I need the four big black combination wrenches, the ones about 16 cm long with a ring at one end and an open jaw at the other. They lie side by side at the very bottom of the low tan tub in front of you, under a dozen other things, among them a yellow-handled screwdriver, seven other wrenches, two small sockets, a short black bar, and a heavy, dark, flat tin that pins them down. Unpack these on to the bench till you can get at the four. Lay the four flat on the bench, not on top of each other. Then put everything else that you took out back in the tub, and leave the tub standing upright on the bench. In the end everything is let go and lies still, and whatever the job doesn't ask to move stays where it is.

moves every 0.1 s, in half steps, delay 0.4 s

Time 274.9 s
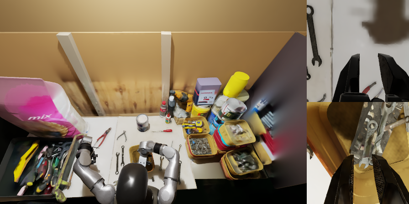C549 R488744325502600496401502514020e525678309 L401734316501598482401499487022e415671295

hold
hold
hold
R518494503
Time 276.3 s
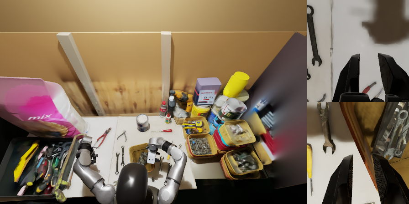C549 R503740327499600490401501517024e535676306 L401734316501598482401499487022e415671295

R540520501
R528522500496502498500
R520524496
R516526495
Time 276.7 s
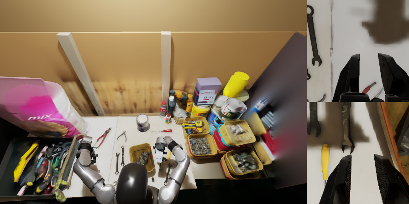C549 R514743328499599486402501517026e539679305 L401734316501598482401499487022e415671295

R514522495
R514520495
R512520495496500496500
R512520495
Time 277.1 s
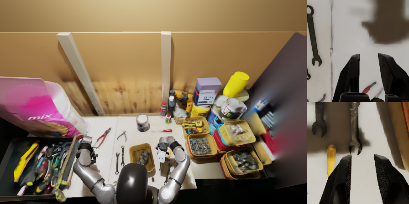C549 R518746328498599484402501518026e539681305 L401734316501598482401499487022e415671295

R512518495
R512514495
R510512495
R508510495
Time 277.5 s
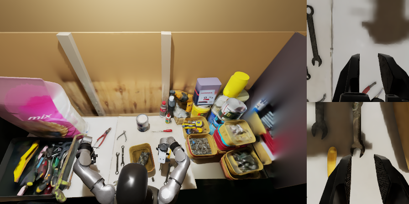C549 R519748328498599484402501518026e539682305 L401734316501598482401499487022e415671295

R508508495
R508508495
R508508495
R506506496
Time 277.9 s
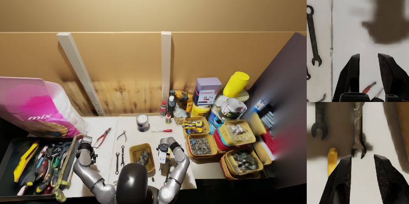C549 R519750328498599483402501518026e539683305 L401734316501598482401499487022e415671295

R504502498
hold
hold
hold
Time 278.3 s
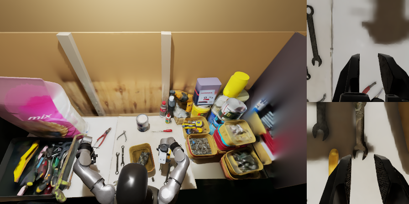C549 R520750327499599483402502518026e539684305 L401734316501598482401499487022e415671295

R500526494498500502500
R499554488
R499564490
R500558496
R500542500
R500528502
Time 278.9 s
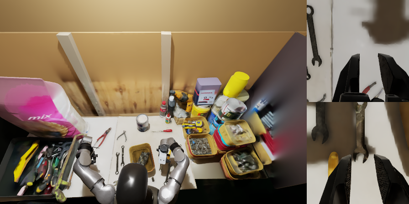C549 R520753326498598481402502518026e539685305 L401734316501598482401499487022e415671295

R500516504
R500512502
R502508502
R500506500
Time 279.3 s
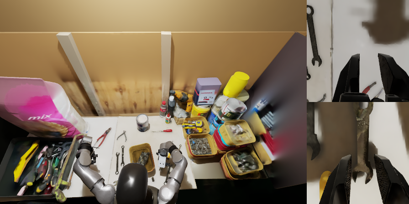C549 R519764324498598481402502518026e537691305 L401734316501598482401499487022e415671295

R500506500
R500504500
R500504498500500500480
R500504498500500500480
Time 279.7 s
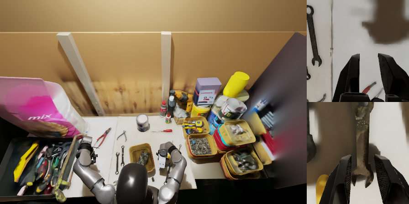C549 R519765324498598481402501518026e537692305 L401734316501598482401499487022e415671295

R498504498500500500489
R498504498498500500493
R498504498498500500493
R498504498500500500493
